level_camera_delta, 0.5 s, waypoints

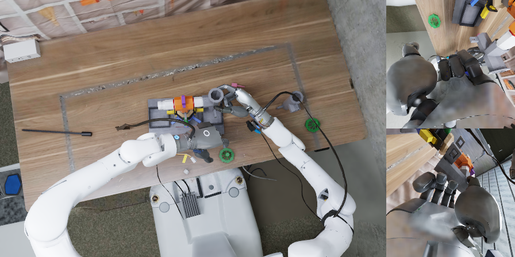R 81 1147 290, -99 -1 -13, 13 -3 -99, 37, tips -51 -135 240, -50 -186 240, -11 -127 172, 11 -127 167, 23 -134 139. L 79 1143 107, 13 98 -12, 70 0 71, 54, tips -79 133 220, -78 200 222, -32 148 127, -13 151 125, 2 166 111. Camera 1384, 0 99 16, 100 0 0

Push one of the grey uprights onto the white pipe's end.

R501501503506500501463t500500500 L500500500500500500502t500500500i500499500r500500500
